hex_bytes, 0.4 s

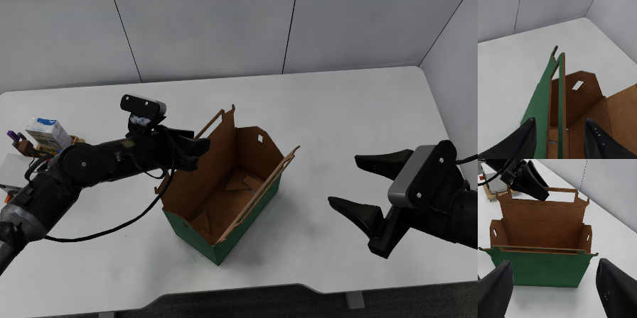R 143 441 188, -68 51 53, 59 -6 81, 60. L -77 571 324, 66 56 51, 74 -35 -57, 34. Camera 845, 0 89 45, 100 0 0

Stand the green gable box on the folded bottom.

8008008008008008006508057F98027FA7F7801FFF
